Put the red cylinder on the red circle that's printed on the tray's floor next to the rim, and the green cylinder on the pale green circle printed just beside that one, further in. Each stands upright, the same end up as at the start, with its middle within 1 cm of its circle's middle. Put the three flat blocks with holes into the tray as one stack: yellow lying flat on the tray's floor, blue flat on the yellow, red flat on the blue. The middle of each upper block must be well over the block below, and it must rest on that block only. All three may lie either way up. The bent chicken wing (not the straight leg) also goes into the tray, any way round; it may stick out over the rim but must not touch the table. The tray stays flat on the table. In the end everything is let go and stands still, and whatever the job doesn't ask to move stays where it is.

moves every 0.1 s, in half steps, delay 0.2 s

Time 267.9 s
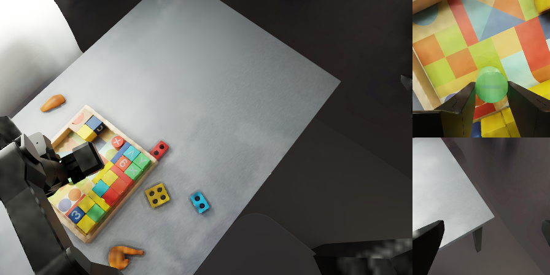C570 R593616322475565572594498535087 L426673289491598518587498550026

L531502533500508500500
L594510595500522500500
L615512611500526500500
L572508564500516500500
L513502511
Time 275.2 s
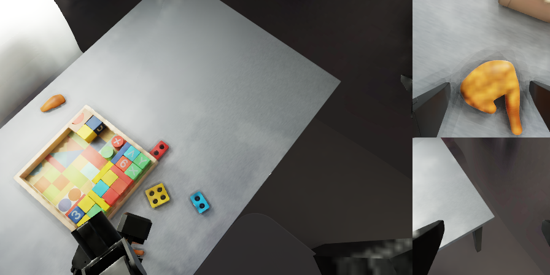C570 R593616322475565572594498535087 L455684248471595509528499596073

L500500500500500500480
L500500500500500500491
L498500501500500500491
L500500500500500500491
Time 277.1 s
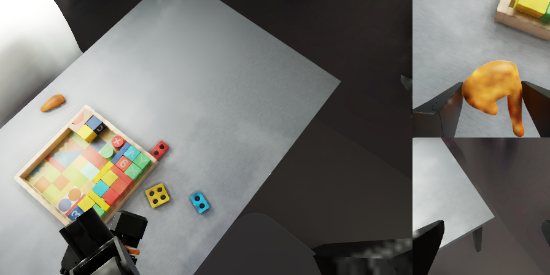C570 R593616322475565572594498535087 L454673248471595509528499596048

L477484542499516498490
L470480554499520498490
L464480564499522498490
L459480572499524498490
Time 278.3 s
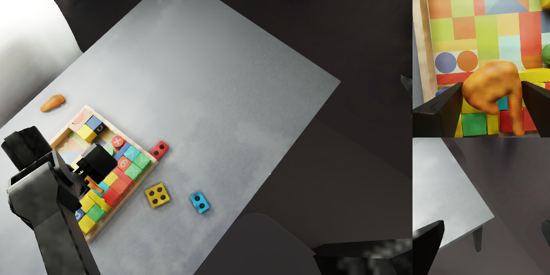C570 R593616322475565572594498535087 L432669287481596520570499571048

L471516561501526502490
L477516551501524502490
L481516542501522502490
L487514534501518502490
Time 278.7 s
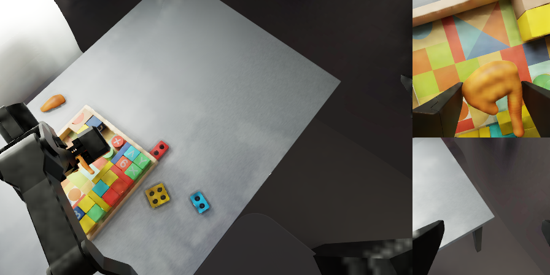C570 R593616322475565572594498535087 L426672299484596524582499557048

L490512524501512502490
L494506514500508500490
L498504505
hold
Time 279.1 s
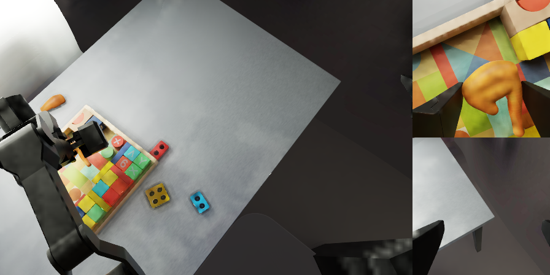C570 R593616322475565572594498535087 L424675304486596526587499549048

hold
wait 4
L500512500
L499522503
L500530500
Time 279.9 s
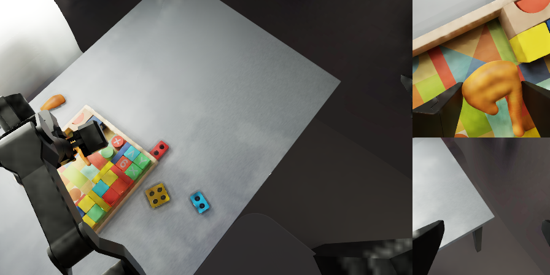C570 R593616322475565572594498535087 L424675304487596526588499548048

L499530503
L501522502
L500512500
L500510500
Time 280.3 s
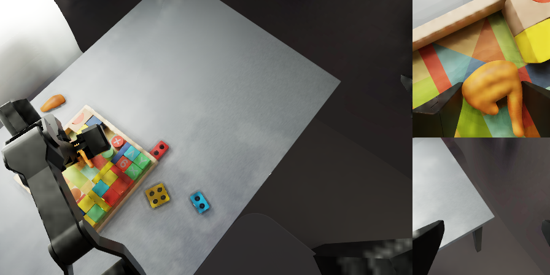C570 R593616322475565572594498535087 L424681304487596526588499548048

L500506500502498499517
L500502500500500500517
L500500500500500500512
hold
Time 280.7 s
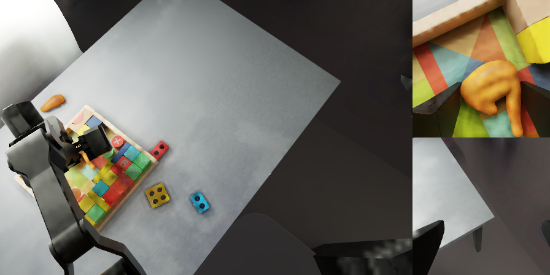C570 R593616322475565572594498535087 L425682304487596526588499548068

hold
hold
hold
L500488500
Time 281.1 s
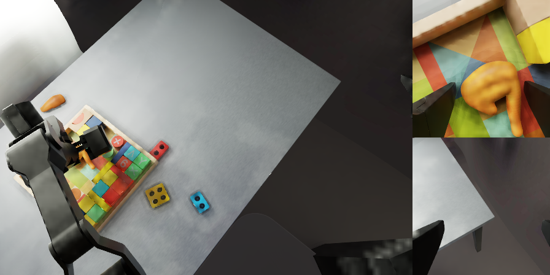C570 R593616322475565572594498535087 L424682304487596526588499548062

L500476500
L500468500
L500478500
L500478500
L501474497
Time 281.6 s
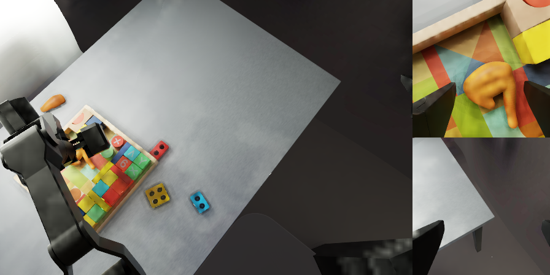C570 R593616322475565572594498535087 L424678304487596526588499548062

L503470496
L501468497
L501468497
L501468497
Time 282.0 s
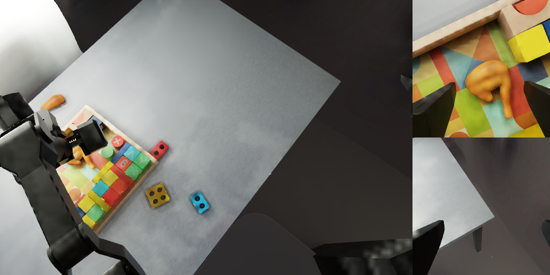C570 R593616322475565572594498535087 L425672304487596526588499548062

L502480499
L501492502
hold
hold
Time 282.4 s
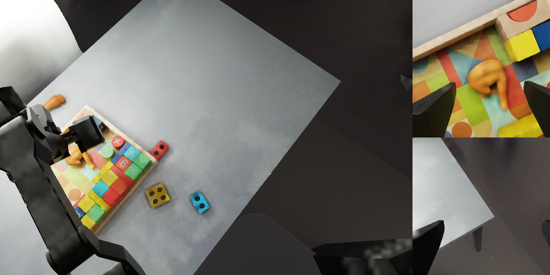C570 R593616322475565572594498535087 L425668304487595527588499548062

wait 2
L504500500
L513500500
L529500498
L544500497499500498500
L555504493496502497500
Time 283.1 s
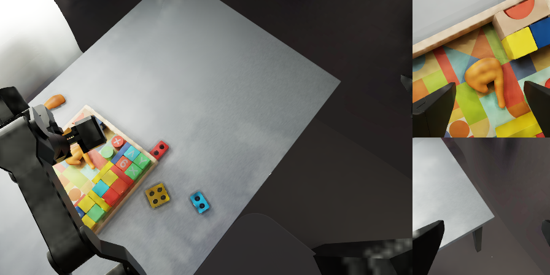C570 R593616322475565572594498535087 L428668304487596527588498548062

L567506489496502497500
L575508483496500497500
L583510476496500497500
L585514468495502496500
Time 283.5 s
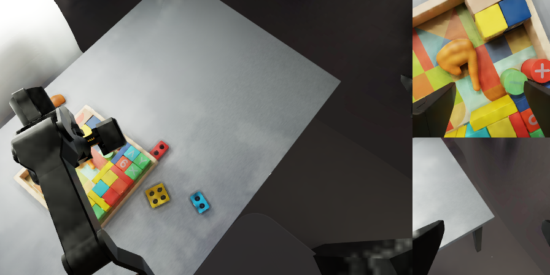C570 R593616322475565572594498535087 L440669302489596524588498547062

L584516462
L585518455496502497500
L581520452496500497500
L575522449495500498500
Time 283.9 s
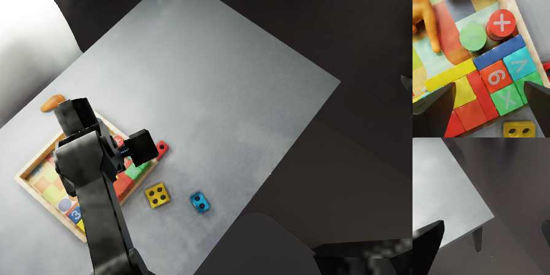C570 R593616322475565572594498535087 L457671294491597522589498546062

L566524449
L558522451497502499500
L545518458
L531512468
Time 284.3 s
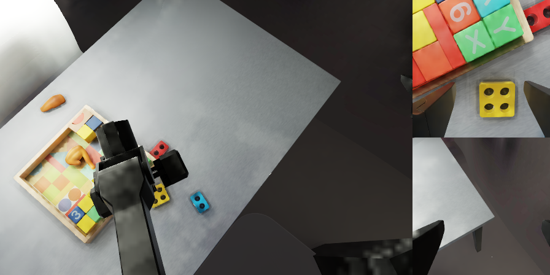C570 R593616322475565572594498535087 L471675284492598519589498546062

L519508481
L507504492
hold
hold
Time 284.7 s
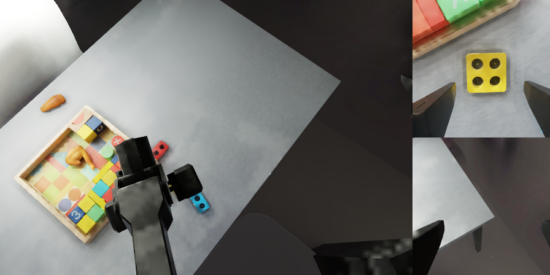C570 R593616322475565572594498535087 L476677280492598519589498545062

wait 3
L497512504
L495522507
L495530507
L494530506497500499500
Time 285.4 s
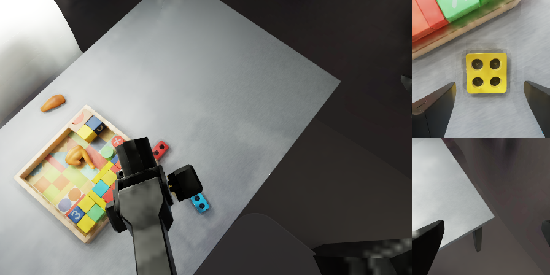C570 R593616322475565572594498535087 L475679280492598519589498546062

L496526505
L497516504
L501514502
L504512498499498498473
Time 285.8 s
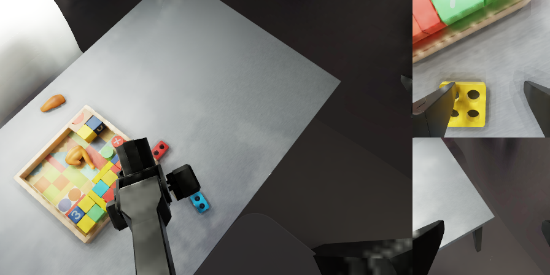C570 R593616322475565572594498535087 L474682282491598519589499546062

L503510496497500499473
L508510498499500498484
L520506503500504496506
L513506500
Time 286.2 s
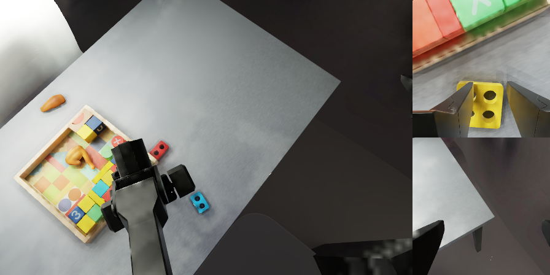C570 R593616322475565572594498535087 L471682281488597519588501548036

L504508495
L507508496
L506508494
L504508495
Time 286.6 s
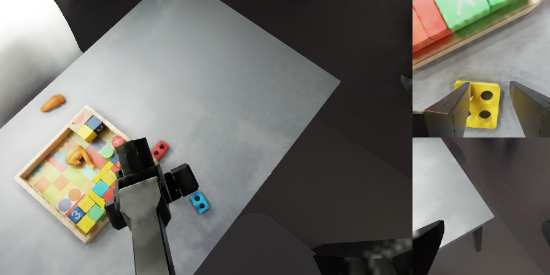C570 R593616322475565572594498535087 L473682282490597520588500547036

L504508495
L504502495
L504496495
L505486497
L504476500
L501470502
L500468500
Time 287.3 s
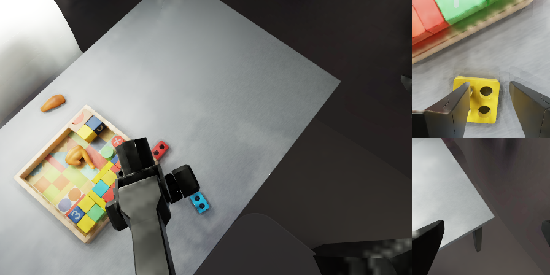C570 R593616322475565572594498535087 L474681281491598518589499546036

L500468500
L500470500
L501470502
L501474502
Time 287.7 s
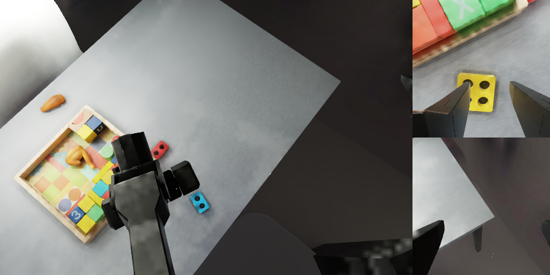C570 R593616322475565572594498535087 L474674281491598518589499546036

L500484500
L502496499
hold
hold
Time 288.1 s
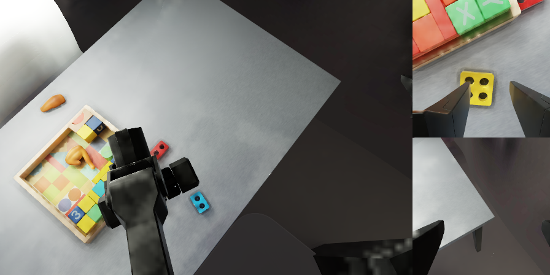C570 R593616322475565572594498535087 L474671281491598518589499546036

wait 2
L500510496499502498526
L497522490500504500526
L498528488500506500514
L498526488500508500500
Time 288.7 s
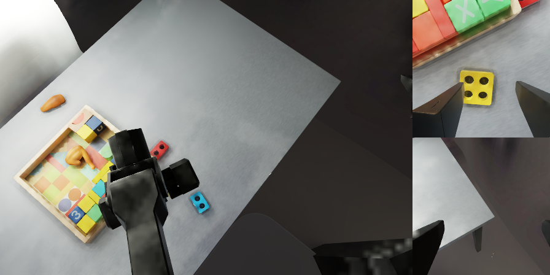C570 R593616322475565572594498535087 L474673280492598518589499545065

L499522489500506500500
L497522490500506500500
L497524490
L496526488500506500500
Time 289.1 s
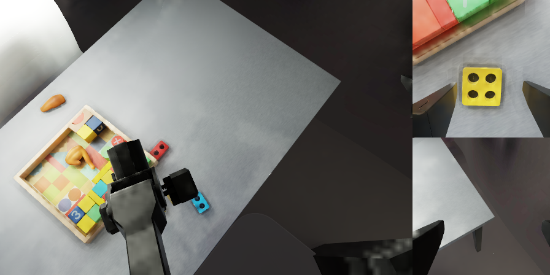C570 R593616322475565572594498535087 L473678278493598519591499542060

L498526488500506500500
L499524489500506500500
L500516496
L499510498
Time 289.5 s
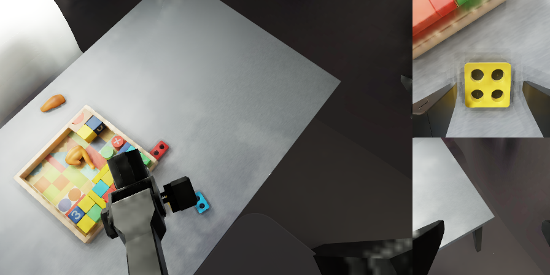C570 R593616322475565572594498535087 L473683275493598519593499538060

L500504500500500500475
L500502500500500500475
L500500500500500500487
L500500500500500500495
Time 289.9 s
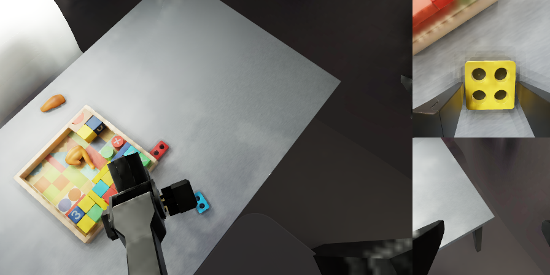C570 R593616322475565572594498535087 L473684275493598519593499538041

L500500500500500500495
L500500500500500500495
L500494500500500500505
L500488500
L500478500
L500472500
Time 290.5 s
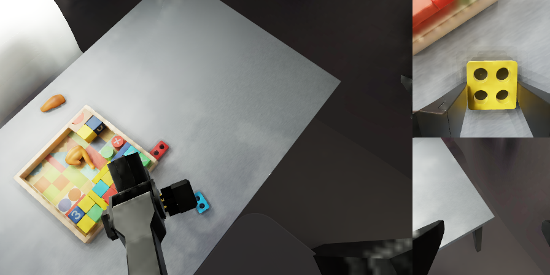C570 R593616322475565572594498535087 L473683275493598519593499538041

L501468502
L500470500
L498470501
L500470500
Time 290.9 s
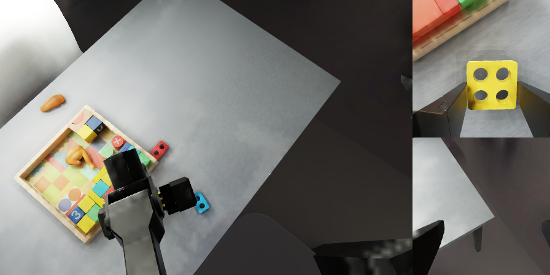C570 R593616322475565572594498535087 L473677275493598519593499537041

L500480500
L500492500
hold
hold
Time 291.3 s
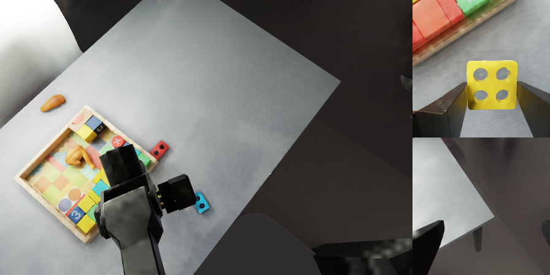C570 R593616322475565572594498535087 L472673275493598519593499537041

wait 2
L493500504
L474496514500492500500
L447490528500482500500
L419488536500474500500
L400490537500468500500
